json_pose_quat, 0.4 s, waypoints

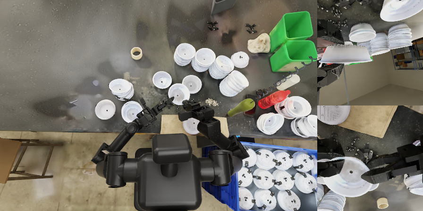R 391 -137 178, 49 30 -82, 81 18 56, 6. L 434 -66 166, 60 -79 -9, -10 -19 98, 44. Camera 58 48 1215, 30 -1 -95, -2 -100 1
{"right": {"position": [0.391, -0.137, 0.178], "rotation": [0.111, 0.575, 0.760, 0.282], "gripper": 0.006}, "left": {"position": [0.434, -0.066, 0.166], "rotation": [0.615, 0.720, 0.167, 0.274], "gripper": 0.044}}

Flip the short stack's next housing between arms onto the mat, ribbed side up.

{"right": {"position": [0.391, -0.135, 0.179], "gripper": 0.021}, "left": {"position": [0.434, -0.066, 0.165], "gripper": 0.000}}
